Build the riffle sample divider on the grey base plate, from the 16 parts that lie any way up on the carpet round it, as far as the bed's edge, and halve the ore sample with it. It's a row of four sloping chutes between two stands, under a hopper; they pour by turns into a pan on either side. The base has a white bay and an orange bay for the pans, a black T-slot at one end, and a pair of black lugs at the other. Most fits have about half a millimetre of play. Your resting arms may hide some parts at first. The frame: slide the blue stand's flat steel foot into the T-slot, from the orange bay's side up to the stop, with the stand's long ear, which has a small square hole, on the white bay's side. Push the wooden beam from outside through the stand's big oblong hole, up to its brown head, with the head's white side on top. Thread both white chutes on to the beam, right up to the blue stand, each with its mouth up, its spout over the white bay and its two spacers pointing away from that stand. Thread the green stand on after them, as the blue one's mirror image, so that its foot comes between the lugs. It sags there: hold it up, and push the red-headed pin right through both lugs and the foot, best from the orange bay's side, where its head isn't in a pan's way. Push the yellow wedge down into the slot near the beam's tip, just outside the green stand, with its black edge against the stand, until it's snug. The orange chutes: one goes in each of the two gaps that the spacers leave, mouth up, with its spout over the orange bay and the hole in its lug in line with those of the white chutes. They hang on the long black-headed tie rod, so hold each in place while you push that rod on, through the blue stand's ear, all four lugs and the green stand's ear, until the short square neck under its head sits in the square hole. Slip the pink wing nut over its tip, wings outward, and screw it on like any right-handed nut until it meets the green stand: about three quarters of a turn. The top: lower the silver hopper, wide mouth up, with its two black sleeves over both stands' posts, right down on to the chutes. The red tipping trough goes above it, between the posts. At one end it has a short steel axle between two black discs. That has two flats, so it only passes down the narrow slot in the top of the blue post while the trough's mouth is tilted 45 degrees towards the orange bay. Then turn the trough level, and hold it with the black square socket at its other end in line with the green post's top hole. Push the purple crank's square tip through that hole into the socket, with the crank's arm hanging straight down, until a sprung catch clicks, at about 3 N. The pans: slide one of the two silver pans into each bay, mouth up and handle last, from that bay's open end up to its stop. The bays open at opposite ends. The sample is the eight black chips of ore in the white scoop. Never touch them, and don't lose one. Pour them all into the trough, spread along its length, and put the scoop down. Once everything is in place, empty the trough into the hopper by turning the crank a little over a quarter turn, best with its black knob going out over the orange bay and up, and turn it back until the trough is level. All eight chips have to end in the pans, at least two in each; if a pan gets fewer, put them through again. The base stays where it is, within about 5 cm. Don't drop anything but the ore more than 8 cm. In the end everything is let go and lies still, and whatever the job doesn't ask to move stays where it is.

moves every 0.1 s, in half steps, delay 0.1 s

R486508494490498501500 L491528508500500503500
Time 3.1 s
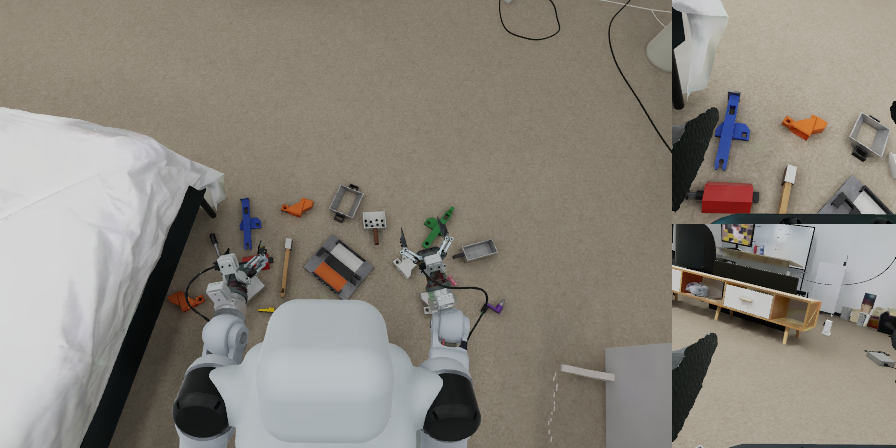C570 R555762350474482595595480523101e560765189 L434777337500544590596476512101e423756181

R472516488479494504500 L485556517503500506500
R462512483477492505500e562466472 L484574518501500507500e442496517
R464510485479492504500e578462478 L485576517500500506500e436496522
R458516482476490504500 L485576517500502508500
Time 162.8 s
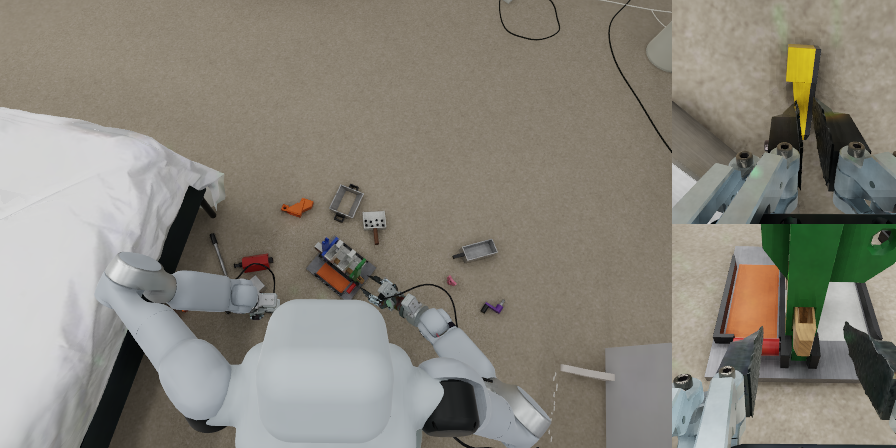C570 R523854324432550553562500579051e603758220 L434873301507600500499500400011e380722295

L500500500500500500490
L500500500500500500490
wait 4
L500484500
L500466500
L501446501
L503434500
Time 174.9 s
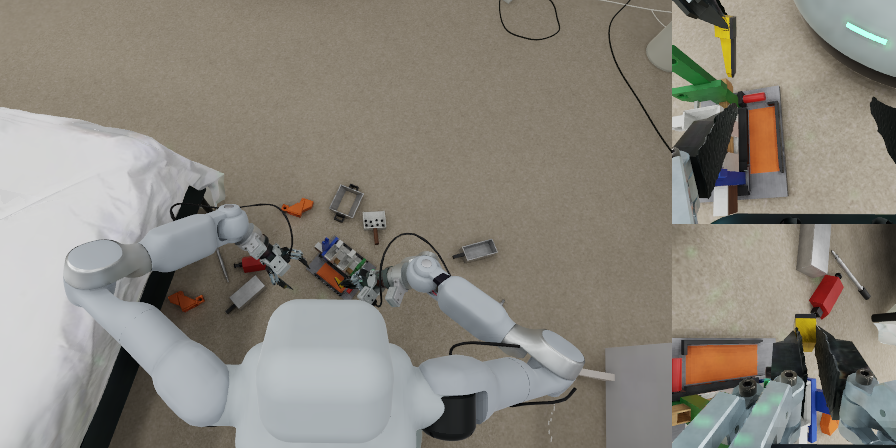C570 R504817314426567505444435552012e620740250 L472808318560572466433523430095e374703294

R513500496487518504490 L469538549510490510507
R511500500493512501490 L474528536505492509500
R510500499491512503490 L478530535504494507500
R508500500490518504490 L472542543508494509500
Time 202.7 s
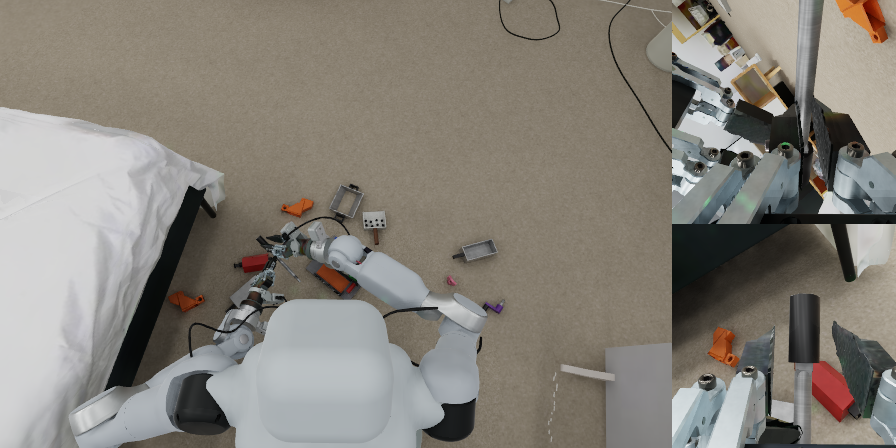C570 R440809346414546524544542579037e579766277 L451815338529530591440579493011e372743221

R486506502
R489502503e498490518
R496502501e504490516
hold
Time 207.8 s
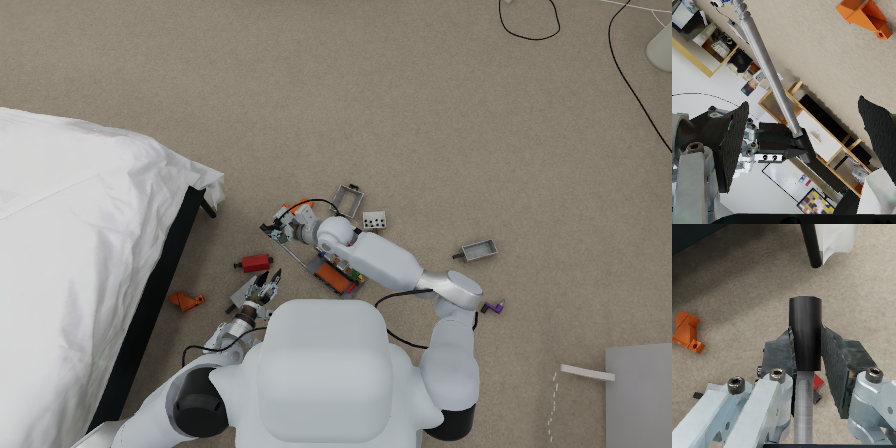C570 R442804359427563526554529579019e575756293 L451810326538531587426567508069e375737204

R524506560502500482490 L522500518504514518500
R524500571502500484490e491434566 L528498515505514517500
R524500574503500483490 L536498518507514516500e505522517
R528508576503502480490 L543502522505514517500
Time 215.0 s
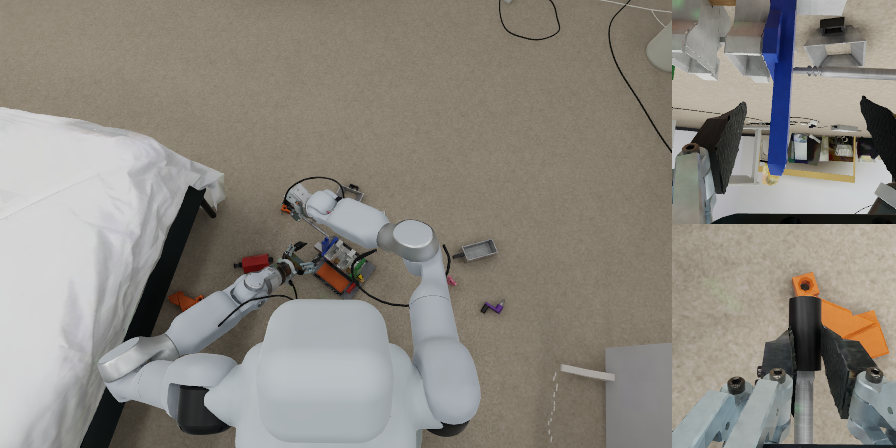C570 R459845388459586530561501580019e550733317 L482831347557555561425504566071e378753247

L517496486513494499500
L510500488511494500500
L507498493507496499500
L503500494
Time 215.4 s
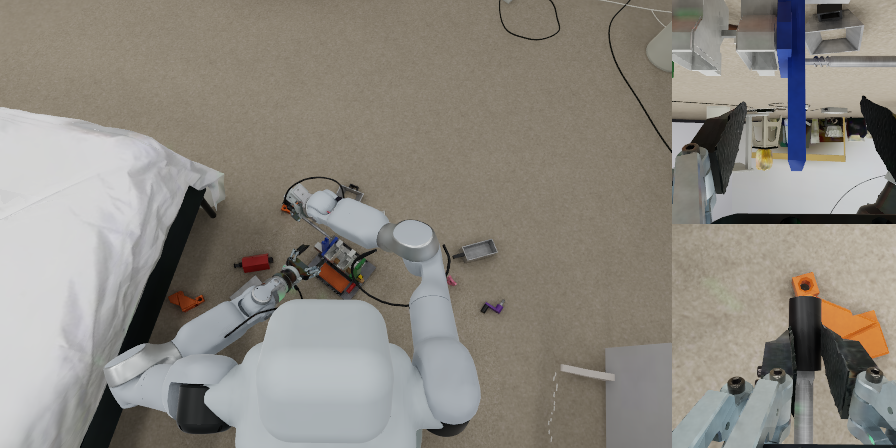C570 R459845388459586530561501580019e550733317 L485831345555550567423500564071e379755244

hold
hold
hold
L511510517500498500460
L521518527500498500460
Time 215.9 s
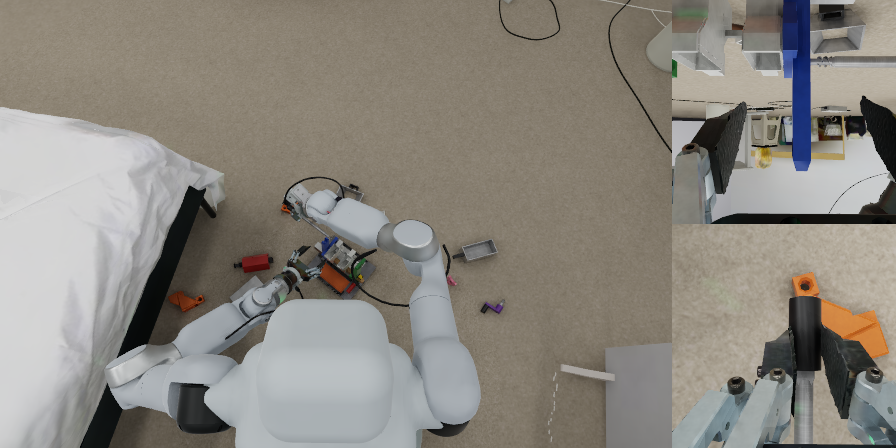C570 R459845388459586530561501580019e550733317 L486831346555550567422500563061e381756245

L520520530500500500469
L508516517499500501487
L505514514
L510512513
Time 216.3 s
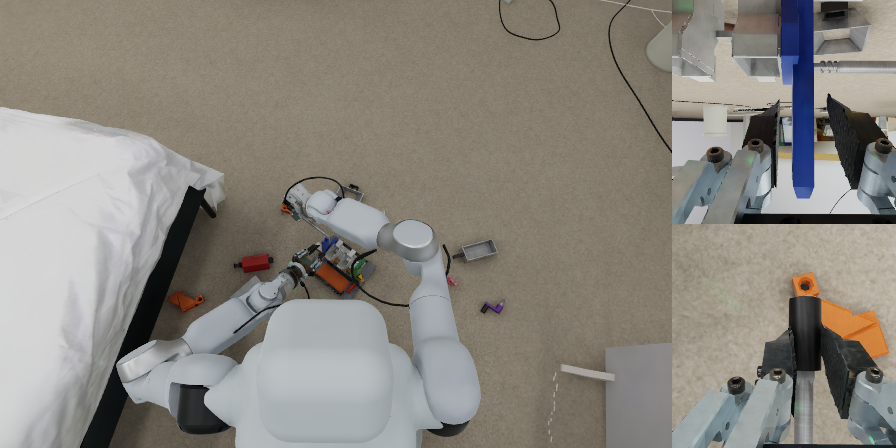C570 R459845388459586530561501580019e550733317 L489834351554550568422500563030e385760247

L511512514
L507508510e504500518
L505508509e501498518
L504508510
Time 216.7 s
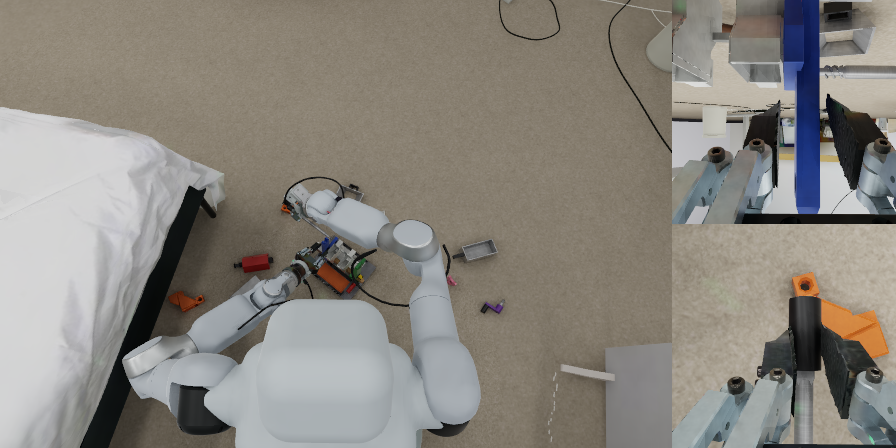C570 R459845388459586530561501580019e550733317 L491836353555550567422500563030e387761250

L505510511
L507508510
L504506507
L503504503
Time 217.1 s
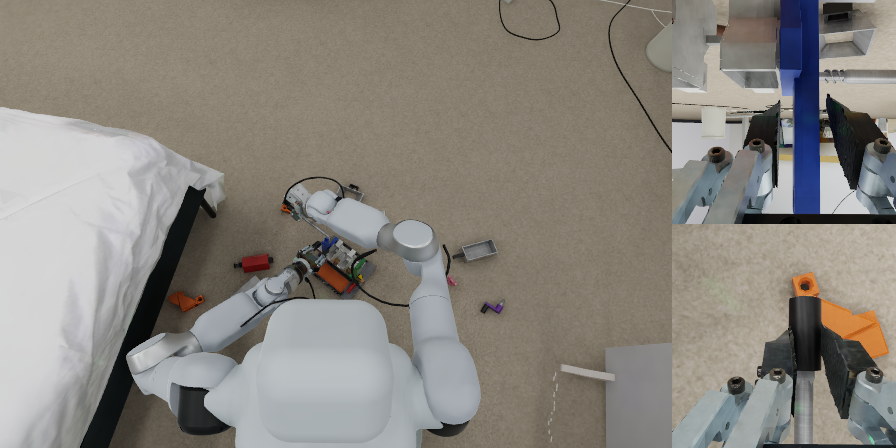C570 R459845388459586530561501580019e550733317 L492837354554550568422500563030e388762251

hold
hold
hold
hold
L500500500501500499477
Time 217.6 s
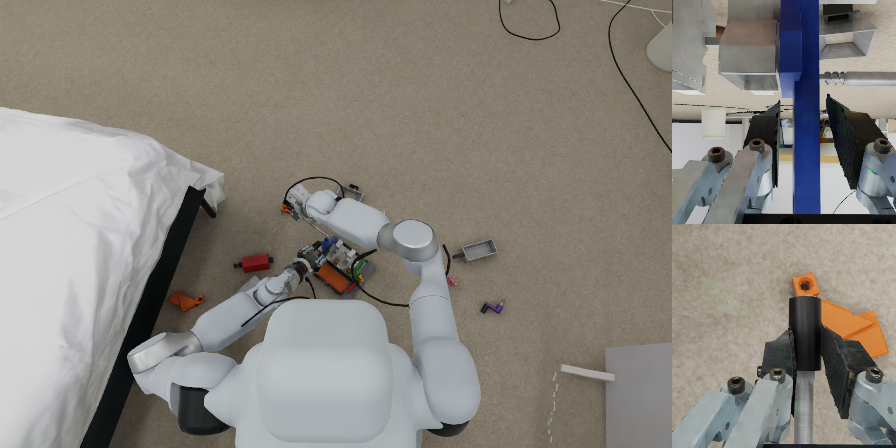C570 R459845388459586530561501580019e550733317 L492837355554550568422500563030e388762252

L500500500500500500477
L499502499500500500485
L499500499500500500494
L499502499500500500494
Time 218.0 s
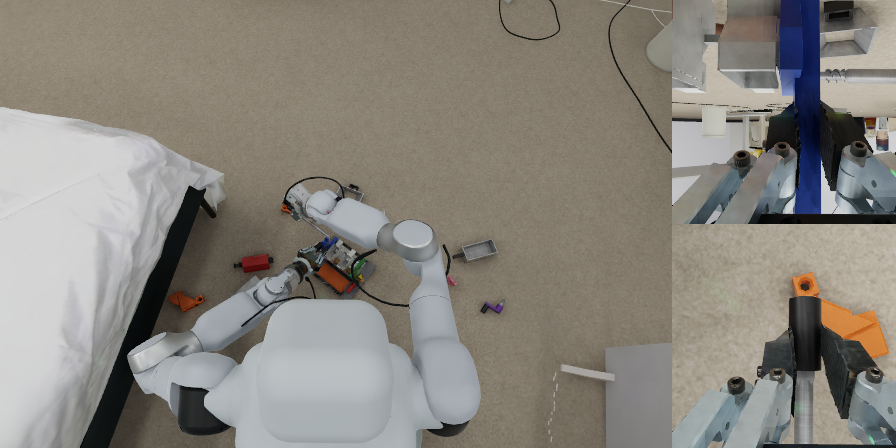C570 R459845388459586530561501580019e550733317 L493837355555549568422500563013e388762252

L500500500500500500494
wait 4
R506498497
R509498495500502500490
R513498493
R513498490
R514500489
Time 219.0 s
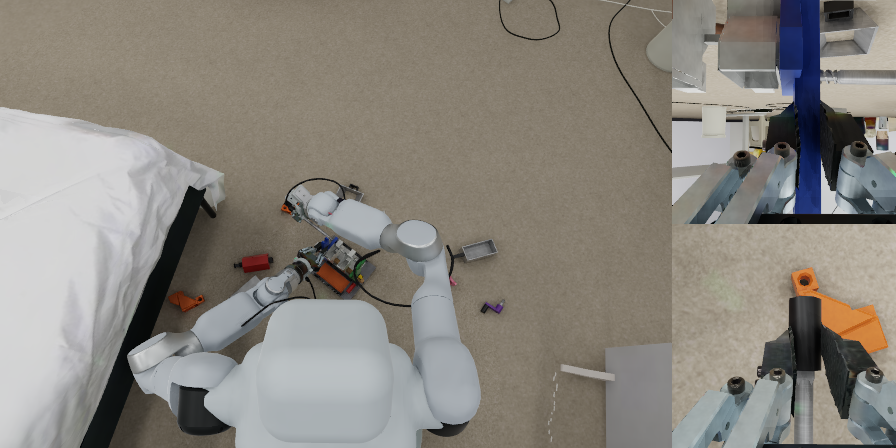C570 R461845386460586531561500579019e553733316 L493837355555549568422500563013e388762252

R514500489
R511498495
R509498497
R506498500
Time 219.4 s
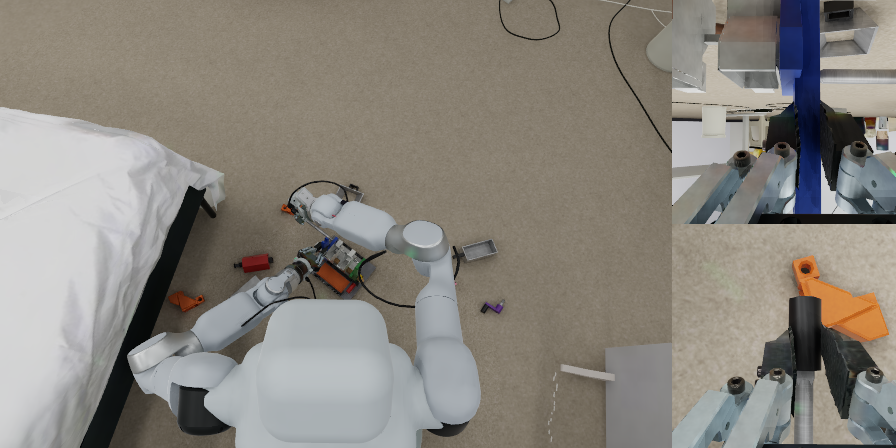C570 R463845385460586530561501579019e556733316 L493837355555549568422500563013e388762252

R504496499e503486506
R503496497e503486506
R503500497
R504504496
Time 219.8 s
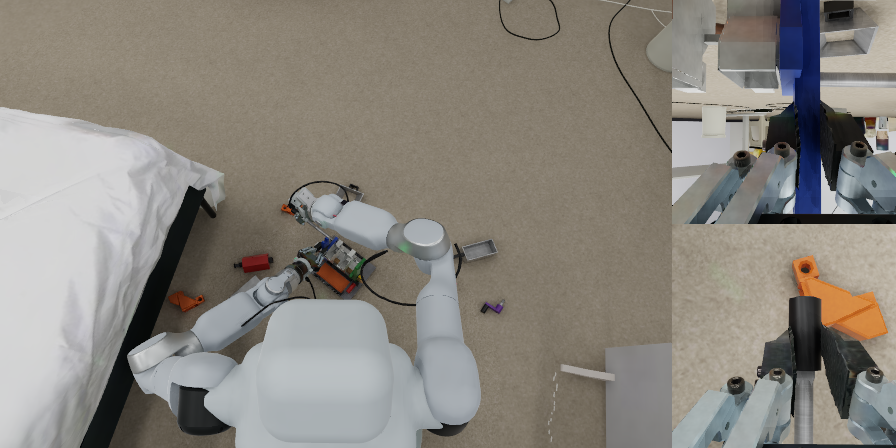C570 R463844384460586531561501579019e556731317 L493837355555549568422500563013e388762252

R506504497
R507504499
R508504500
R507502499
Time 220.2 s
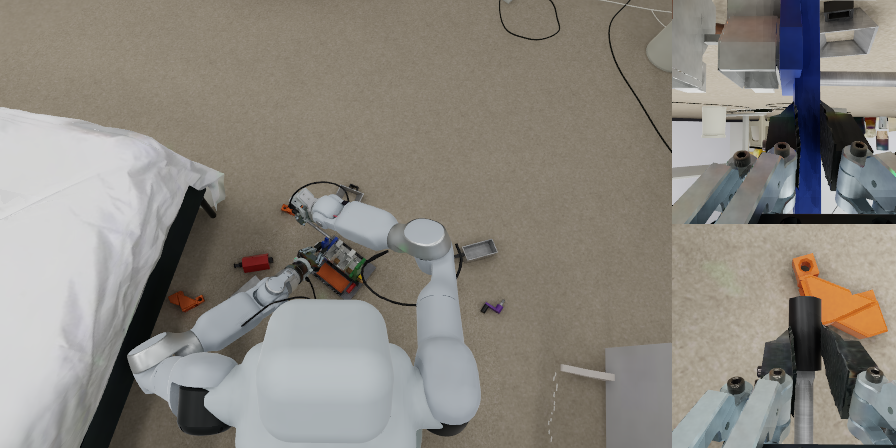C570 R464844384460586531561500579019e557731317 L493837355555549568422500563013e388762252

R507500496
R509502495
R509502495
R507502496
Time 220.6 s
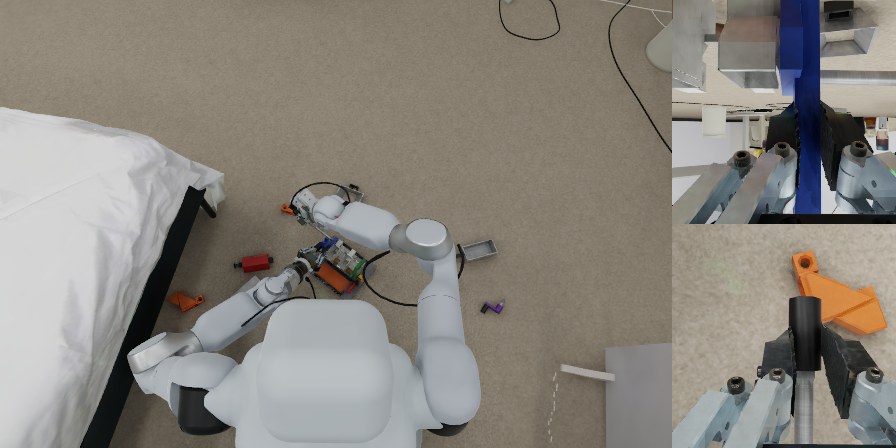C570 R465844384460586531561500579019e558731317 L493837355555549568422500563013e388762252

R504502496
R503502497e498492504
Re498492504
hold
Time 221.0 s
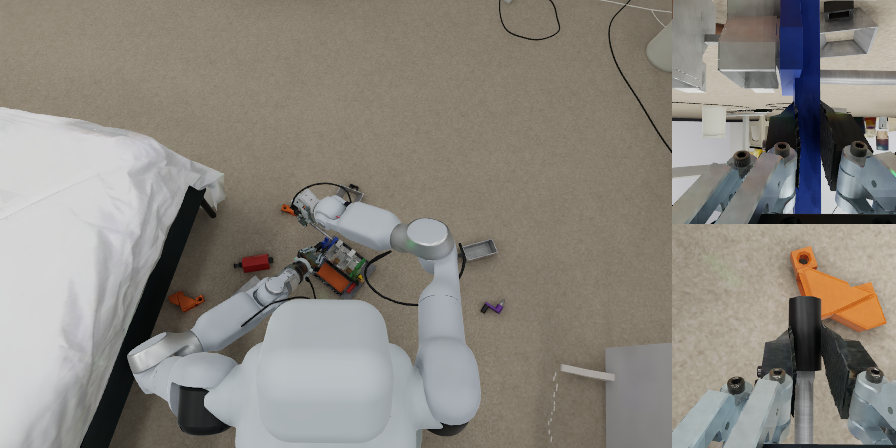C570 R465845383460586531561501579019e558730317 L493837355555549568422500563013e388762252

hold
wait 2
R503500497
R509500495
R512500492
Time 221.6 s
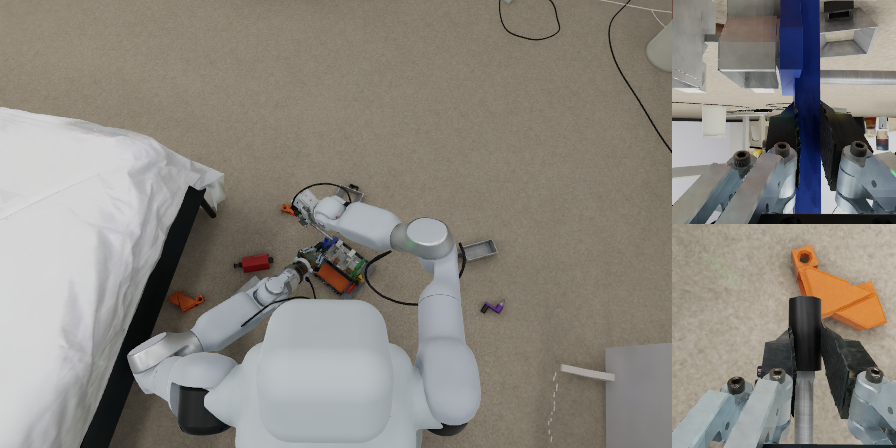C570 R466845383460586531561500579019e559730317 L493837355555549568422500563013e388762252

R513502490
R509500495
R504500499
hold
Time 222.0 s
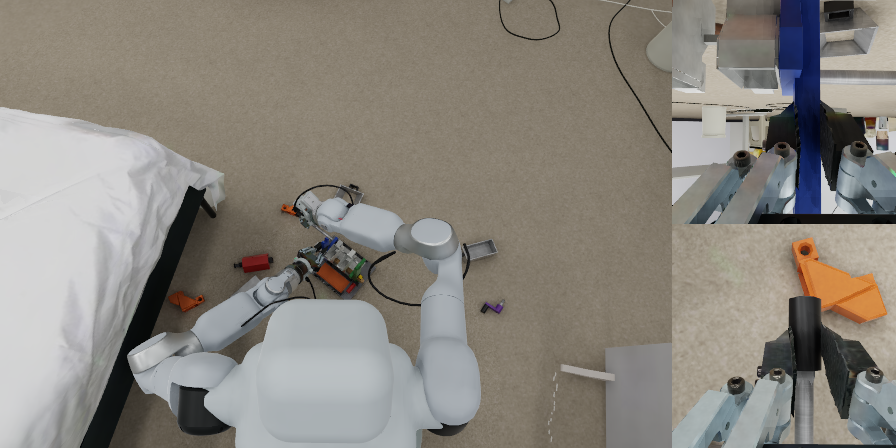C570 R467845382460586531561501579019e561730317 L493837355555549568422500563013e388762252

hold
L500500500500500500514
L500500500500500500514
L500500500500500500511
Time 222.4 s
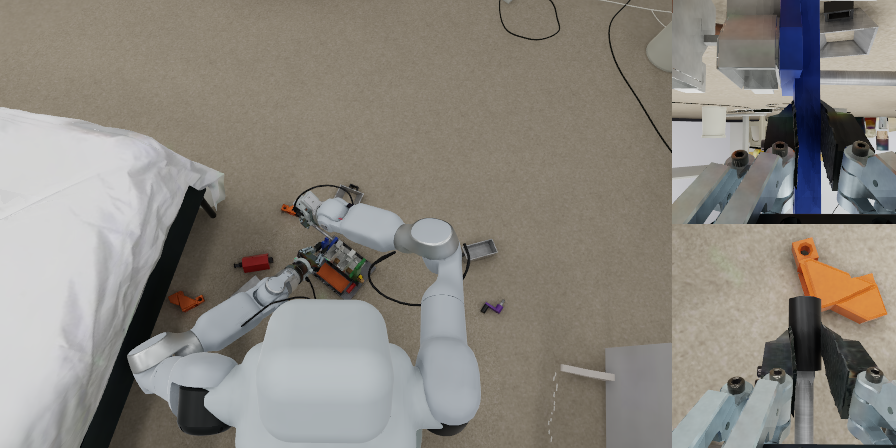C570 R467845382460586531561501579019e561730317 L493837355555549568422500563022e388762252

hold
hold
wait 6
L486488483
L473476468
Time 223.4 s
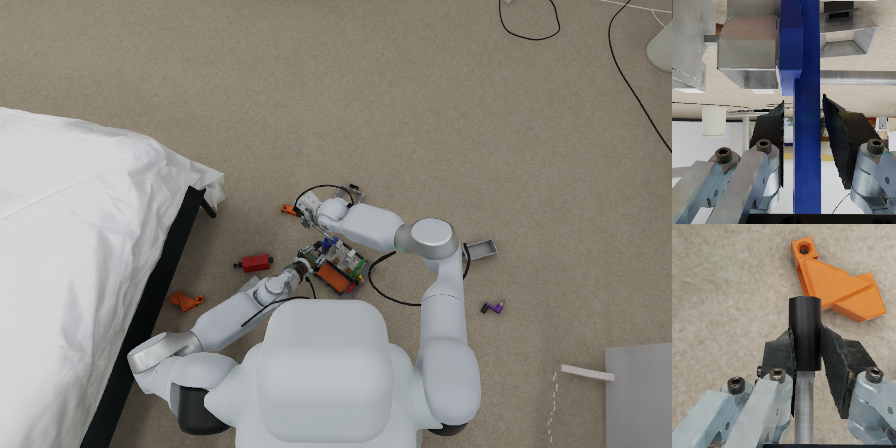C570 R467845382460586531561501579019e561730317 L492837353555550568422500563025e386760250

L459452448500500500540
L453428439501500499540
L472402453500500497540
L491384470500500497540
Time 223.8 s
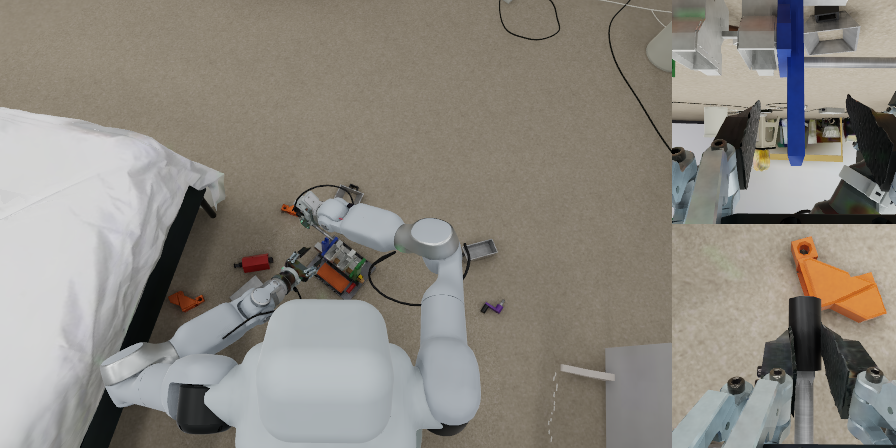C570 R467845382460586531561501579019e561730317 L482826342554551567422500562066e375750244

L502368482503502497535
L501372480503502497522
L485390484494494494509
L469408485485488493500
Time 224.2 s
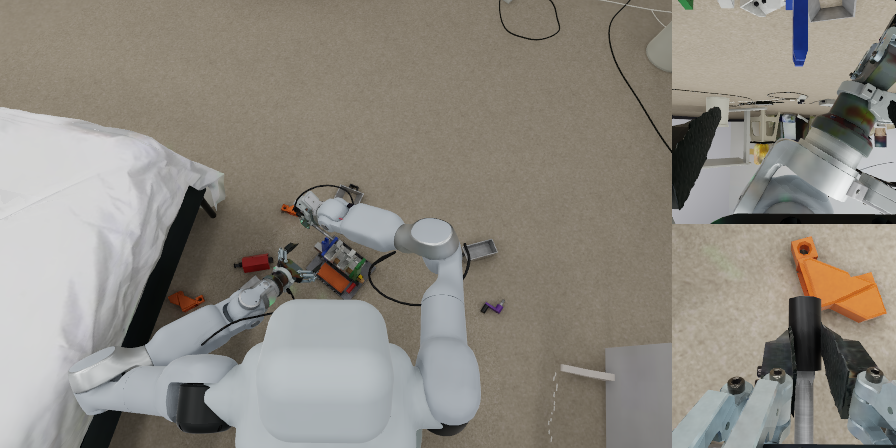C570 R467845382460586531561501579019e561730317 L480803338554552567421503561100e367738242

L458464496478484494500
L455510507476482492500
L449544513475480494500
L447556517475480494500
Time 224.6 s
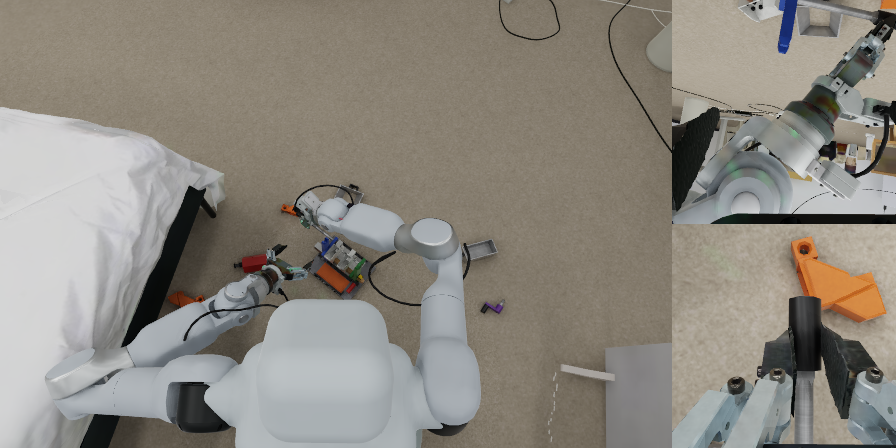C570 R467845382460586531561500579019e561730317 L471802337549561562415518549100e363731241

L461544515482486495500
L463542516480484494500
L460550516475478488500
L470532518486486494500
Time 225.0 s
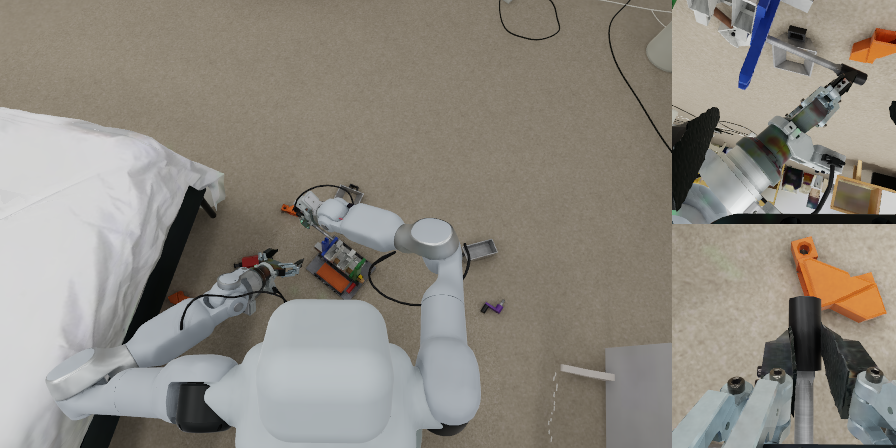C570 R467845382460586531561500579019e561730317 L463813339545569557411531533100e364732241

L473528518487486493500
L474534516479480484500
L465540522476476484500
L467536523478474482500
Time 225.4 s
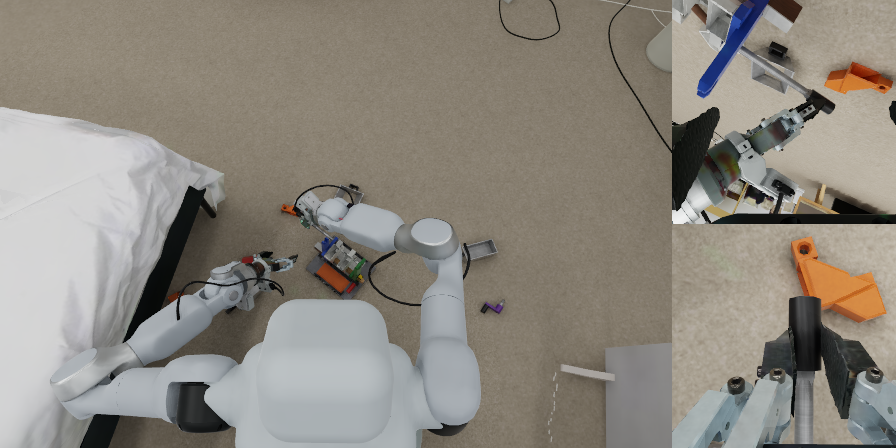C570 R467845382460586531561500579019e561730317 L458820342545572552411543516100e365735241

L473528523481474480500
L475526523481474480500
L480524525482474478500
L481520526484474480500
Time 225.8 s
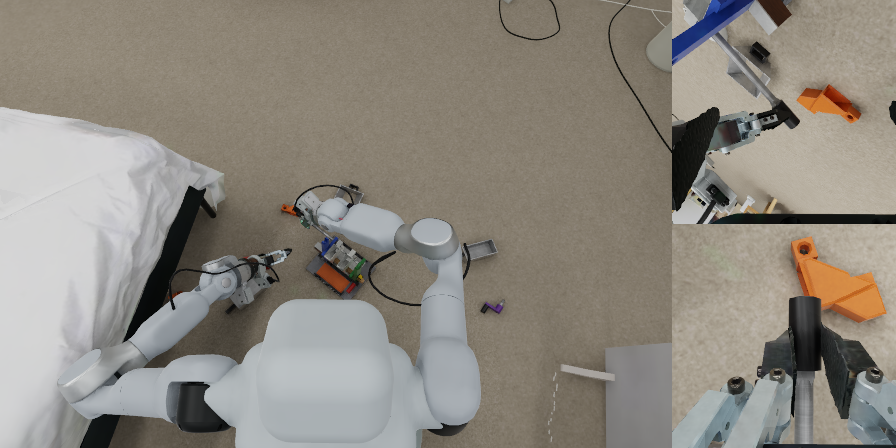C570 R467845382460586531561500579019e561730317 L454825345547573550419558493100e367739240

L482518528484474477500
L487514529485474476500
L489510532486474477500
L495506532488474476500
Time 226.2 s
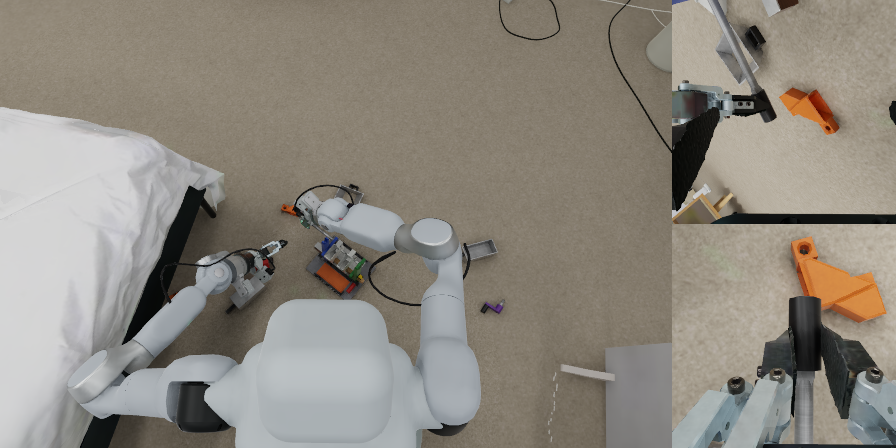C570 R467845382460586531561500579019e561730317 L452828350551570550433569471100e371744240

L495504535489472474500e524534491
L495504535489472474500e526534489
L496502534489472474500
L493502534489472474500
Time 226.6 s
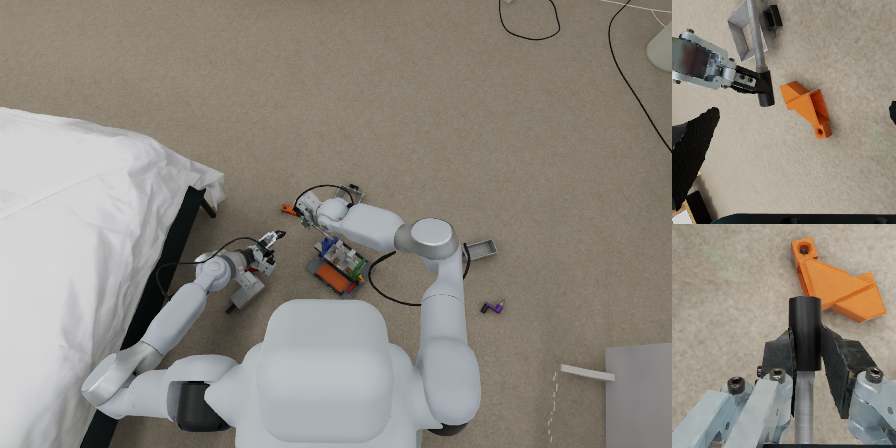C570 R467845382460586531561500579019e561730317 L453829357554564555455577454100e375750239

L492504532489472474500
L492506532489472474500
L494506531491474476500
L494506531491474476500
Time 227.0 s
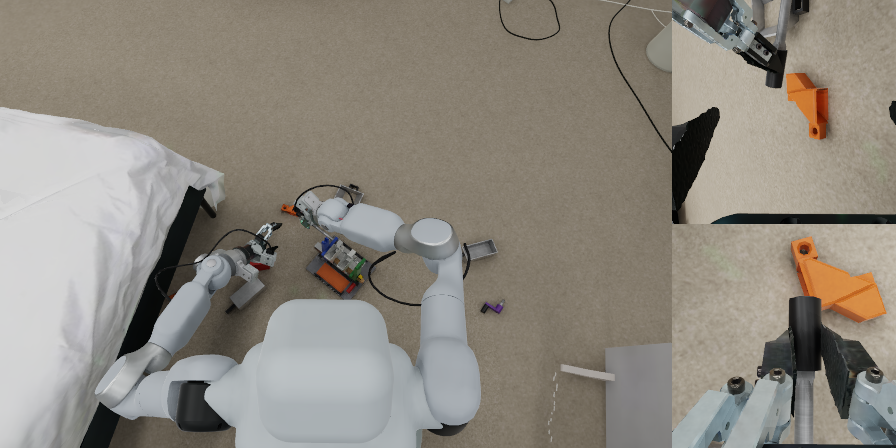C570 R467845382460586531561500579019e561730317 L453829362555558560481579442100e380756238

L494506531491472473500
L494506531491472473500
L491508528489472474500
L491506528489472474500
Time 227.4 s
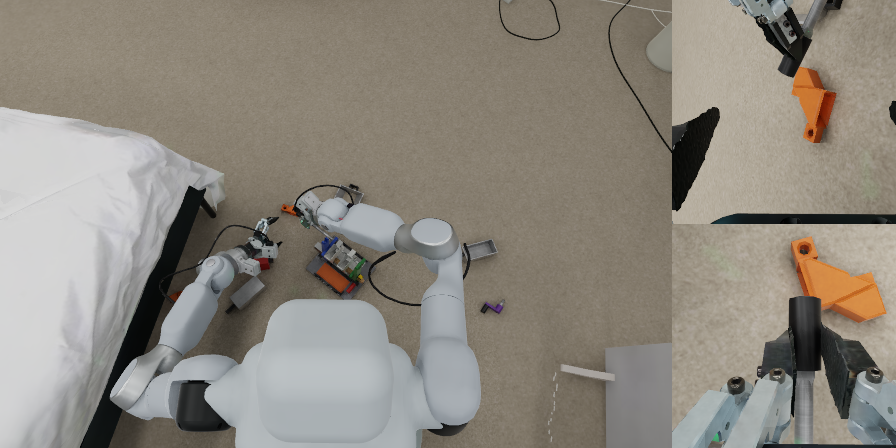C570 R467845382460586531561500579019e561730317 L452830368553552567508575435100e387761237

L492510527489472474500
L492512524489472474500
L492514521489472474500
L492516518489472474500
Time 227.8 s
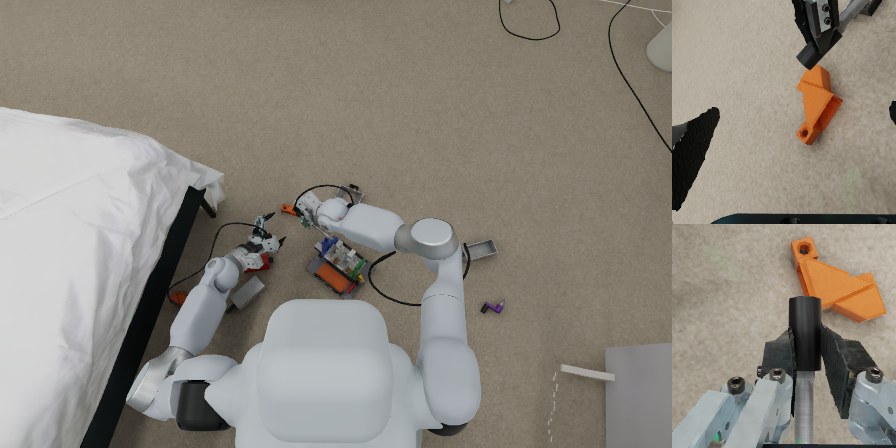C570 R467845382460586531561500579019e561730317 L452832373549548573535566433100e394767235

L493520515488472476500
L493522513487474474500
L494522511487474474500
L493526507485472476500
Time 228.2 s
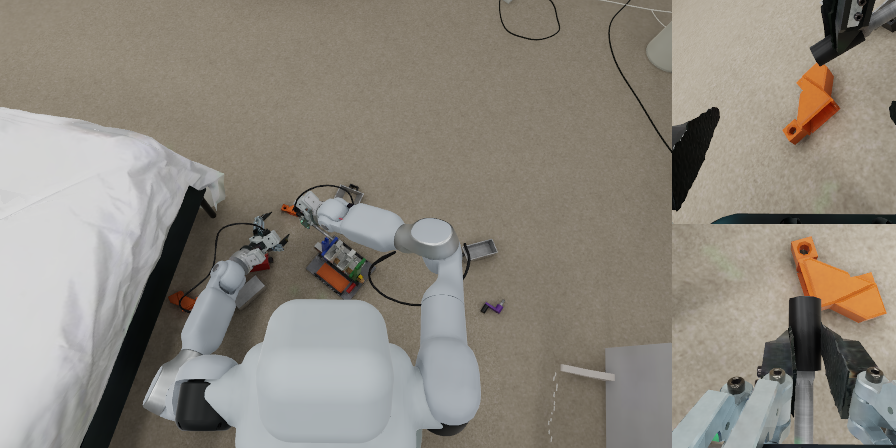C570 R467845382460586531561500579019e561730317 L451836375544546577559550437100e402771234

L496528504487474474500
L496530501487474474500
L492536500485474476500
L496534498485474476500
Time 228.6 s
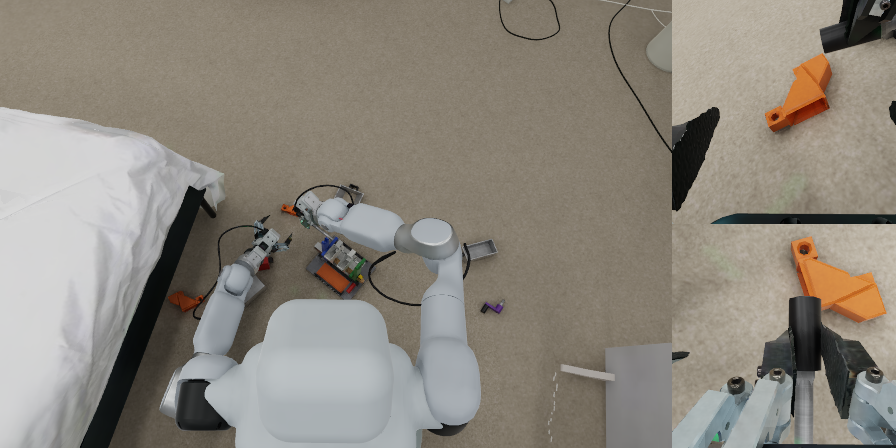C570 R467845382460586531561500579019e561730317 L452842376538546580578531445100e410775232

L494534500484474474500
L496534498485474473500
L494538508485474476500
L495544518484474474500e525510523
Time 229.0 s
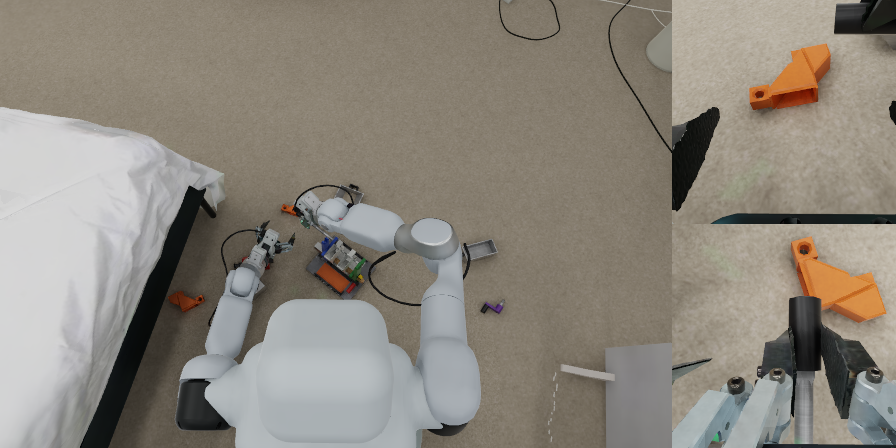C570 R467845382460586531561500579019e561730317 L452850375532549581591509459100e418778233

L498532535491484484500e505504543
L500522538497496497500
L502514534
L501512527
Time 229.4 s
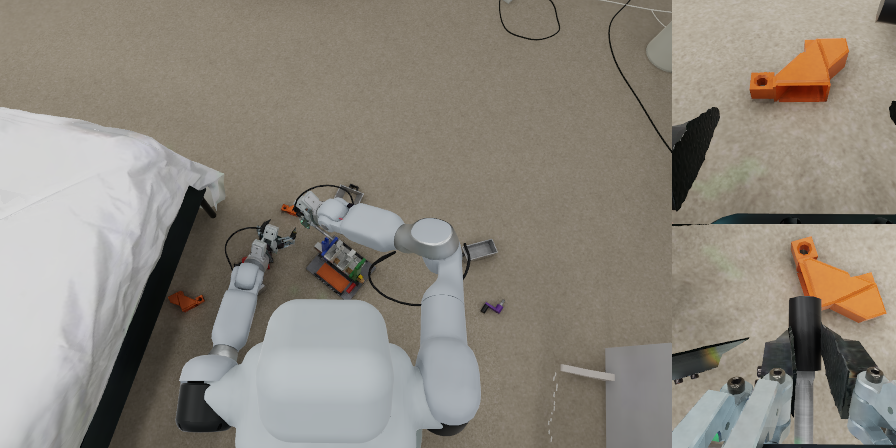C570 R467845382460586531561500579019e561730317 L451854382530549582594501465100e421779239

L504512521499498499500
L504508518e487496527
L504506516e481494524
L501506513
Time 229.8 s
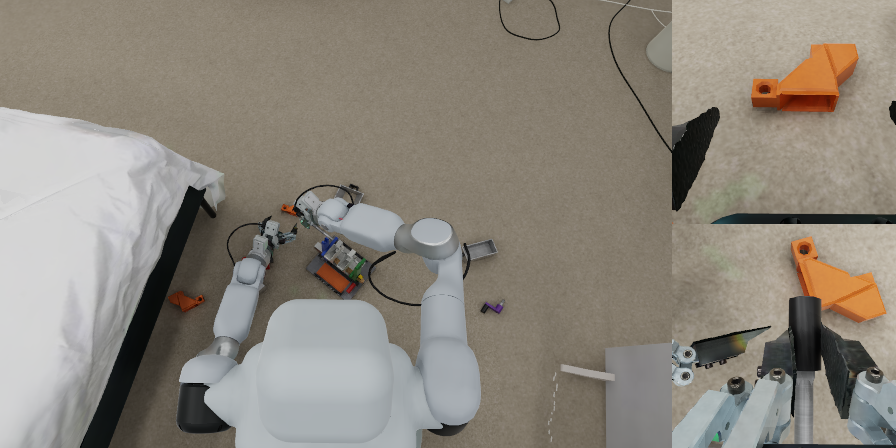C570 R467845382460586531561500579019e561730317 L451856386529550582594500466100e420779244

L504508513
L502506514
L503504511
L503502506e488496511
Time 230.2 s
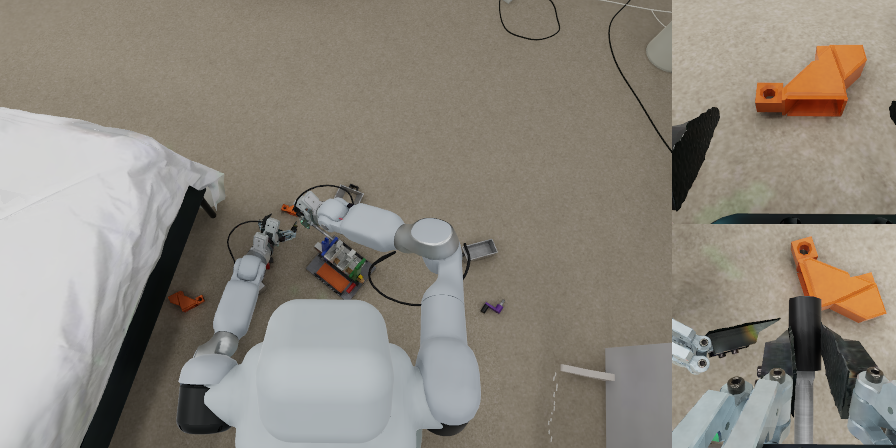C570 R467845382460586531561500579019e561730317 L451857389529550582594501466100e419778247

Le487496507
hold
hold
hold
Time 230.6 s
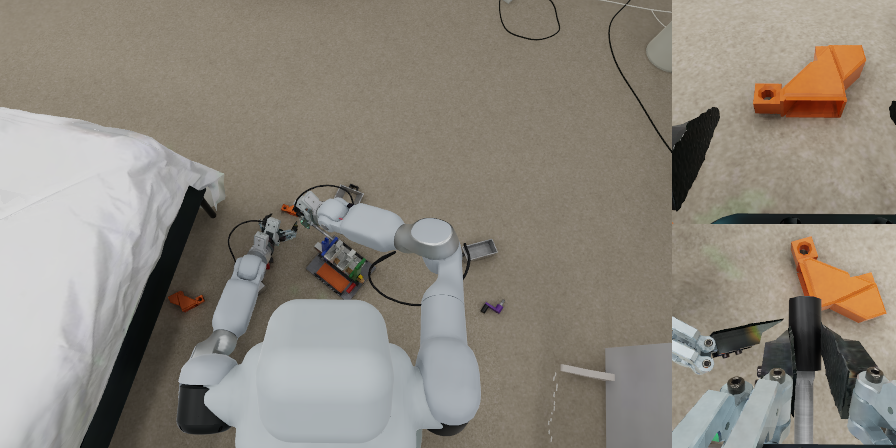C570 R467845382460586531561500579019e561730317 L452857389529550582594501466100e419778249

hold
L505524514
L511546526
L509540516
L507536513
L507534519e506492544
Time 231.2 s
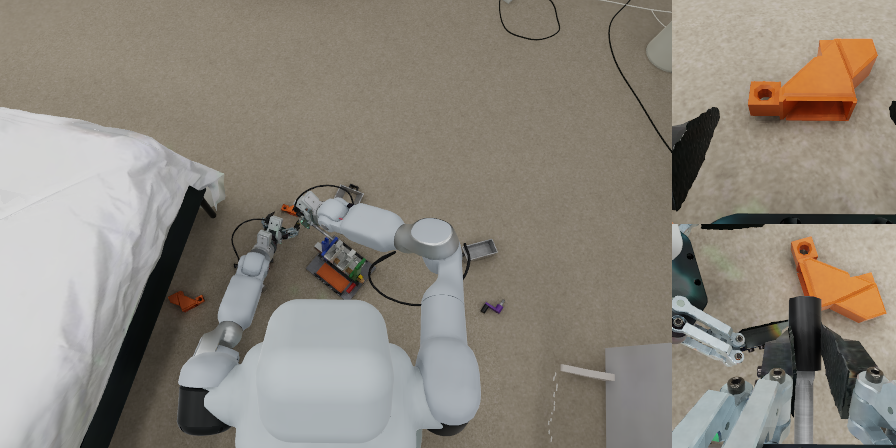C570 R467845382460586531561500579019e561730317 L453864393529549582594501467100e422778256

L511532517e506490547
L505524511
L504518510
L507514513
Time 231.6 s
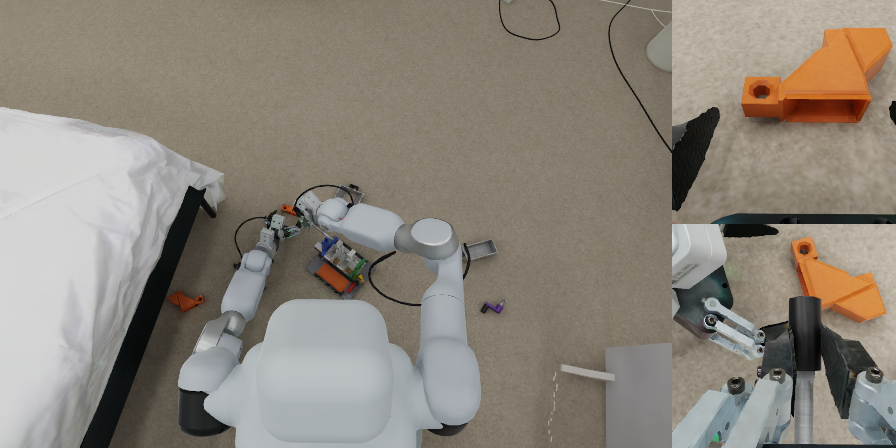C570 R467845382460586531561500579019e561730317 L455868396529550582594500466100e424777263

L505512511
L504510510
L503508506e494492520
L504506507e495492521
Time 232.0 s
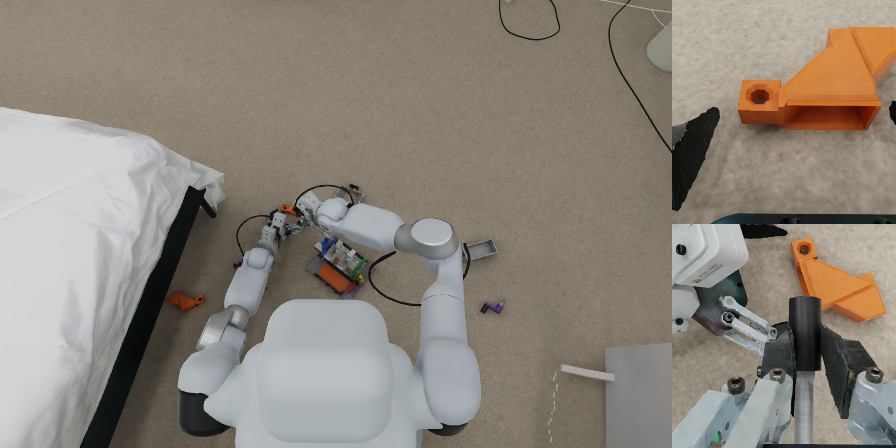C570 R467845382460586531561500579019e561730317 L456870399529549582594500467100e426776268

L504508507
L503508509
L504506504
hold
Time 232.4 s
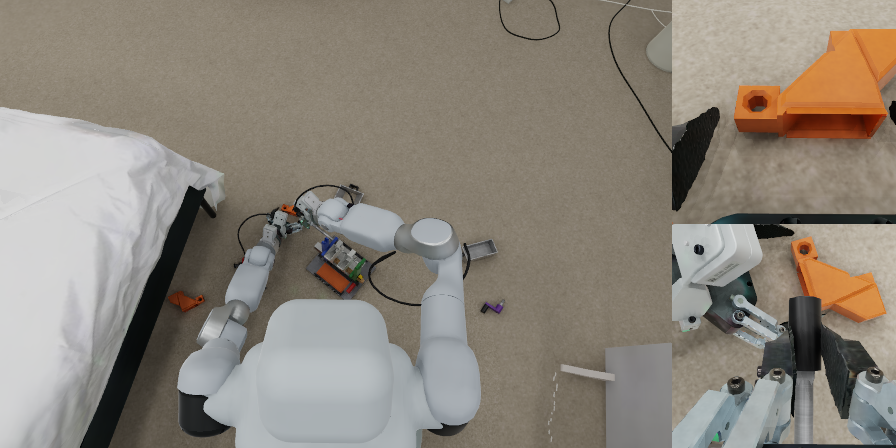C570 R467845382460586531561500579019e561730317 L456871401529550582594501466100e426775271

hold
hold
hold
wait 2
L500500500499500499469
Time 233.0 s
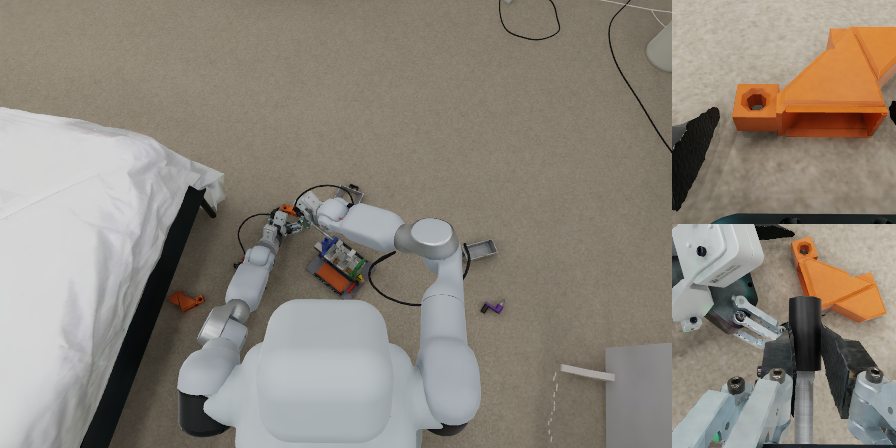C570 R467845382460586531561500579019e561730317 L456871400529550582594501466100e426775271

L500500500499500499469
L497498500500500500477
L497498500500500500488
L499500501500500500488
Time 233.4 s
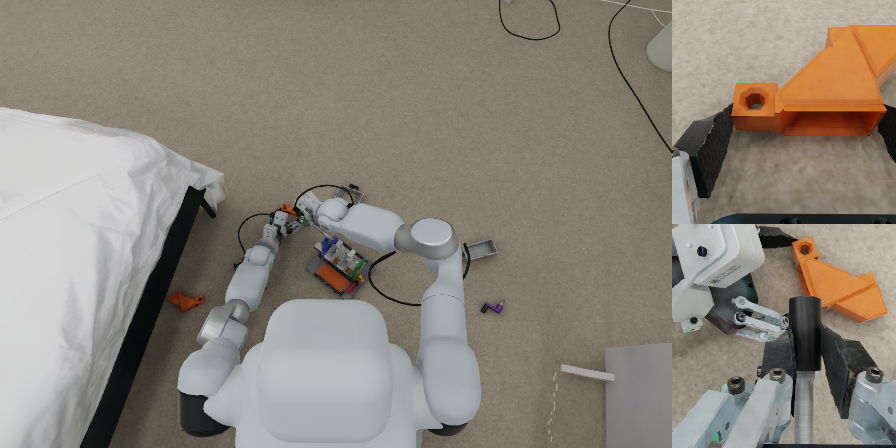C570 R467845382460586531561500579019e561730317 L456871400530550581594500466082e426774271

L500500500500500500488
hold
hold
hold
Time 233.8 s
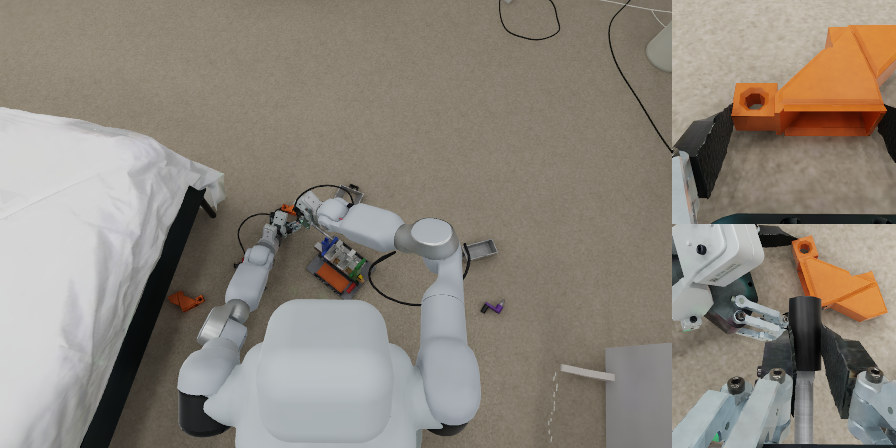C570 R467845382460586531561500579019e561730317 L456871400530550581594500466082e426775270

hold
L500484500
L500466500
L500442503
L501428504
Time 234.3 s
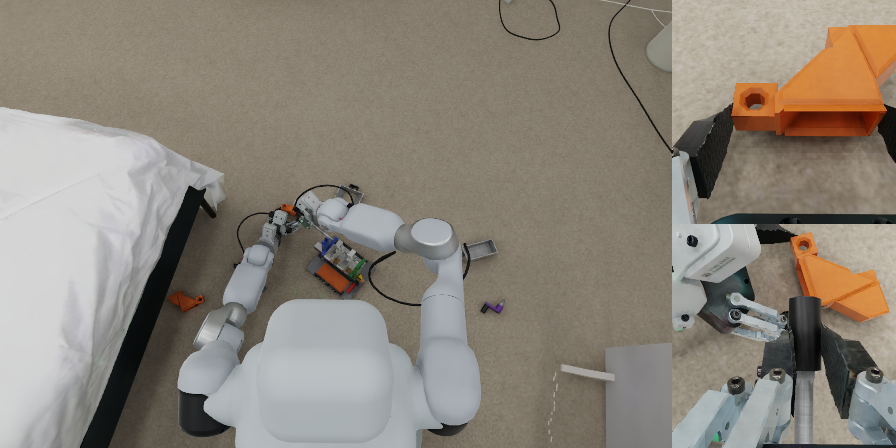C570 R467845382460586531561500579019e561730317 L456866399529551581594500466082e423775267

L503450506
L503476506
hold
hold
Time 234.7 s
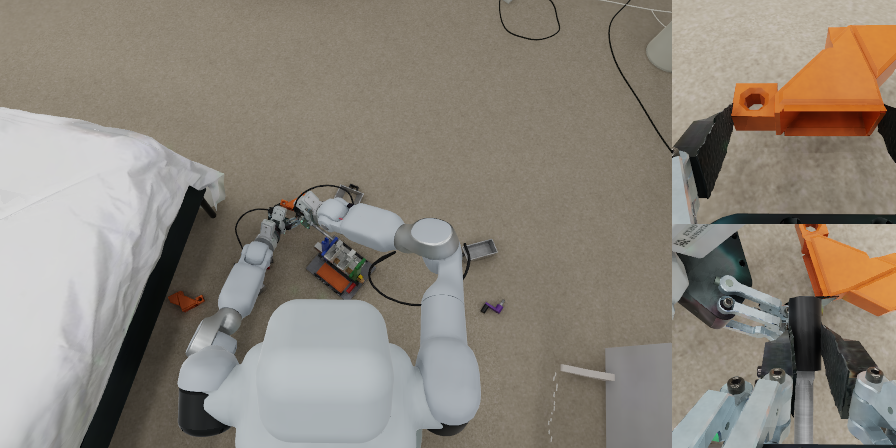C570 R467845382460586531561500579019e561730317 L457860400530550581594500465082e420776261

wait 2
L499500470492492488490
L502502441484484477490
L504500455488490484490
L505496456489490486490
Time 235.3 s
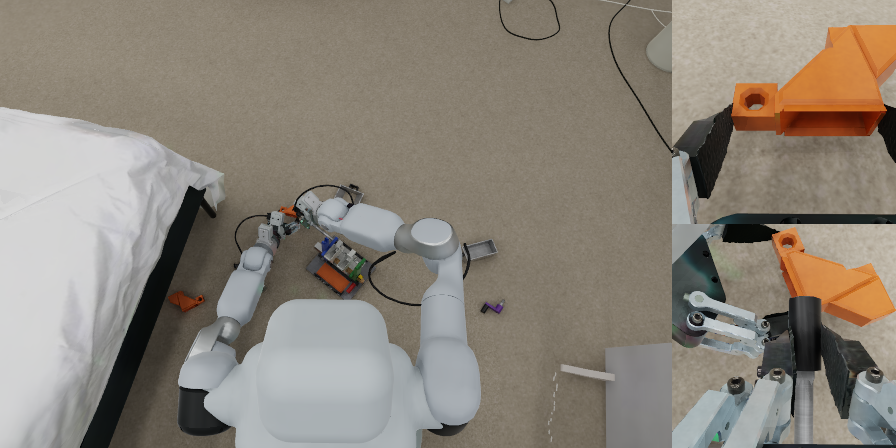C570 R467845382460586531561500579019e561730317 L457861392529554579595488473082e419777254

L503492445485484478490
L505498453489490483490
L505496456489488483490e485498461
L506494442484484477490e486498450
